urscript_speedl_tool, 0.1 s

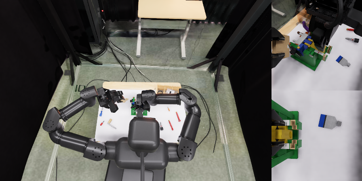R 43 1219 439, 0 100 0, -100 0 4, 28. L -96 1082 481, 57 81 18, -71 59 -38, 23. Camera 1337, 1 89 46, 100 -1 0

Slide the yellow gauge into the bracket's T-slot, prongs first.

speedl(in_tool([0.022, -0.033, -0.070, -0.12, 0.20, 0.14]), a=5) # right
rq_move(182) # right
speedl(in_tool([0.000, 0.000, 0.000, 0.00, 0.00, 0.00]), a=5) # left
rq_move(255) # left
